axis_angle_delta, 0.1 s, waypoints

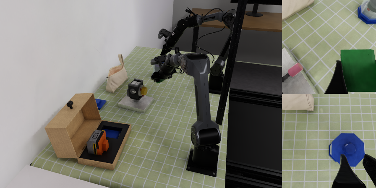R 327 -356 163, 50 -4 -86, -5 -100 2, 33. L 298 -151 94, 46 -53 -71, -71 -70 6, 48. Camera 0 1059 745, 27 -81 -52, -95 -32 0

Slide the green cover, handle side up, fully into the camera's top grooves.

right position: 0.0 0.0 0.0; rotation: 0.62 0.78 0.02 0.2; gripper: 3.3
left position: 1.7 0.3 3.4; rotation: -0.94 -0.16 0.29 9.5; gripper: 0.3
